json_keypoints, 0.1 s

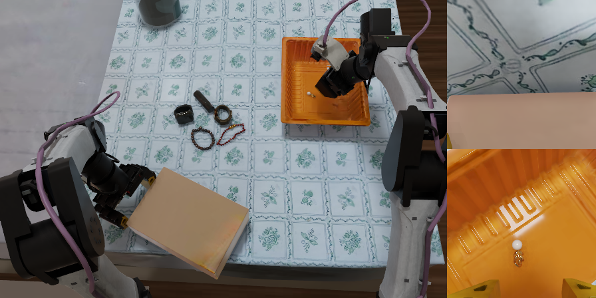R 558 -149 80, 36 44 -82, 82 -57 5, 34. L 236 274 48, -16 -32 -93, 90 -43 0, 80. Camera -29 20 842, 46 8 -89, 6 -100 -6
{"right": {"points": [514.7, -201.7, 179.1, 535.6, -133.3, 78.9, 580.1, -164.6, 81.7]}, "left": {"points": [254.6, 312.6, 159.8, 280.8, 252.7, 47.5, 190.7, 295.7, 47.9]}}

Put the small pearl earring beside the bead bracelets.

{"right": {"points": [518.1, -197.0, 146.3, 533.0, -126.8, 46.4, 578.0, -157.2, 46.5]}, "left": {"points": [252.6, 311.9, 162.0, 277.9, 250.7, 50.3, 188.2, 294.4, 50.5]}}
